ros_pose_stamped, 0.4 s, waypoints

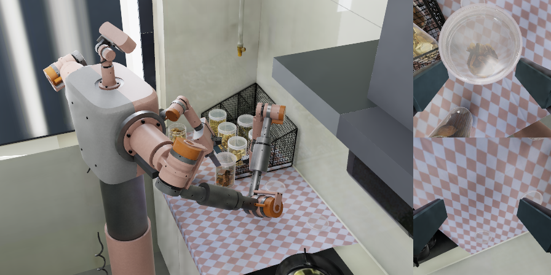R 443 -228 203, 1 -1 -100, 74 67 0, 78. L 421 -18 174, 36 -32 -88, -64 -76 1, 76. Camera -549 -1267 1354, 49 67 -56, 81 -59 0
right_pose: {position: {x: 0.4429, y: -0.2282, z: 0.2034}, orientation: {x: 0.408, y: 0.913, z: -0.004, w: 0.008}}
right_gripper: {position: 0.0777}
left_pose: {position: {x: 0.4205, y: -0.0185, z: 0.1739}, orientation: {x: 0.910, y: -0.332, z: 0.231, w: 0.089}}
left_gripper: {position: 0.0761}

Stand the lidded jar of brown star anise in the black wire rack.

right_pose: {position: {x: 0.4430, y: -0.2281, z: 0.2033}, orientation: {x: 0.408, y: 0.913, z: -0.004, w: 0.008}}
right_gripper: {position: 0.0780}
left_pose: {position: {x: 0.4559, y: 0.0924, z: 0.2645}, orientation: {x: 0.924, y: -0.289, z: 0.240, w: 0.076}}
left_gripper: {position: 0.0689}
